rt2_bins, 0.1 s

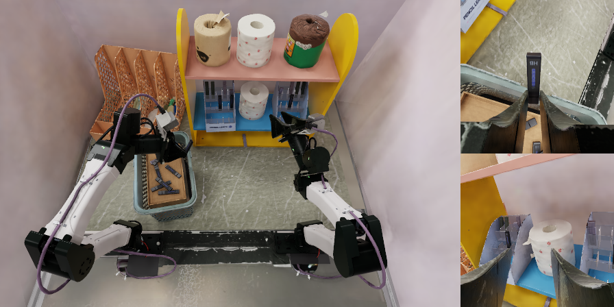R 349 -196 310, 85 37 38, 46 -86 -21, 46. L 238 117 259, 33 -84 -43, -87 -45 22, 13. Camera -178 -8 951, 51 -3 -86, -1 -100 3

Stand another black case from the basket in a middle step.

0 118 134 128 131 129 137 126 126 123 129 121 130 125 255
